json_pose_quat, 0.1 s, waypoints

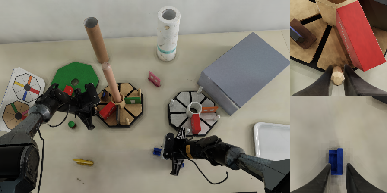R 202 -43 41, 15 58 -80, 97 -26 0, 19. L 363 211 54, 14 -38 -92, -93 -37 1, 13. Camera 70 22 865, 39 0 -92, -5 -100 -2
{"right": {"position": [0.202, -0.043, 0.041], "rotation": [0.192, -0.754, -0.578, -0.247], "gripper": 0.019}, "left": {"position": [0.363, 0.211, 0.054], "rotation": [0.118, 0.810, -0.549, 0.169], "gripper": 0.013}}

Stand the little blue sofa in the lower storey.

{"right": {"position": [0.209, -0.027, 0.025], "rotation": [0.178, -0.758, -0.582, -0.235], "gripper": 0.020}, "left": {"position": [0.363, 0.212, 0.054], "rotation": [0.116, 0.810, -0.549, 0.172], "gripper": 0.000}}
